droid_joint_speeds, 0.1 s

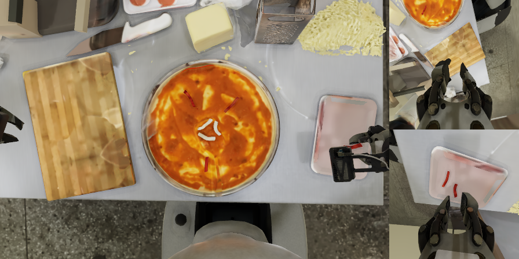R joints 67 -49 -96 -129 -35 -25 9, 254 -280 59, -3 21 -98, 99 14 0, 25. L joints 97 59 -65 -93 83 -37 76, 300 409 282, -15 -41 -90, -94 34 0, 20. Camera 302 11 833, -1 11 -99, 0 -99 -11

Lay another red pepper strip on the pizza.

[-0.27, 0.06, 0.04, 0.09, -0.10, 0.13, 0.02, 0.79, 0.00, 0.00, 0.00, 0.00, 0.00, 0.00, 0.00, 0.83]
